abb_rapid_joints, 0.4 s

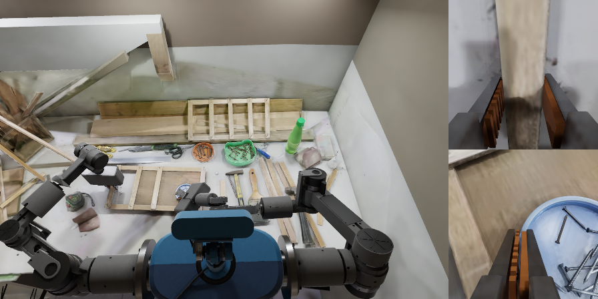R joints -28 109 -74 -144 -58 -139, 327 158 44, 35 57 -75, 85 -52 0, 1. L joints 0 31 -92 -90 89 -30, 400 454 28, 1 -1 -100, -7 -100 1, 22. Camera -132 -19 1100, 55 -1 -83, -3 -100 -1
T_ROB_R: MoveAbsJ [-28.0,108.9,-74.4,-144.1,-58.0,-138.5], vmax, fine, tool0;
T_ROB_R: g_MoveTo 1.2;
T_ROB_L: MoveAbsJ [0.4,31.2,-92.5,-89.7,89.4,-30.0], vmax, fine, tool0;
T_ROB_L: g_MoveTo 22.1;

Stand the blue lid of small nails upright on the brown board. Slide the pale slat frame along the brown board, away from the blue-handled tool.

T_ROB_R: MoveAbsJ [-29.2,109.2,-74.2,-145.8,-58.4,-138.3], vmax, fine, tool0;
T_ROB_R: g_MoveTo 0.0;
T_ROB_L: g_MoveTo 0.0;
